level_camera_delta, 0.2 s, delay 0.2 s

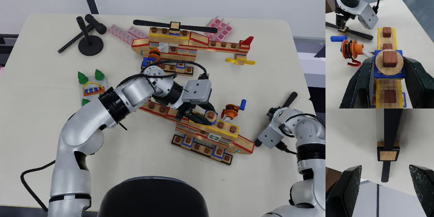R 367 647 260, 34 87 35, -74 2 68, 55. L 116 511 212, 81 50 -31, -36 0 -93, 31. Camera 700, 0 91 42, 100 0 0

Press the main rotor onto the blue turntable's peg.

R500500500500500500501 L499508500500500501469
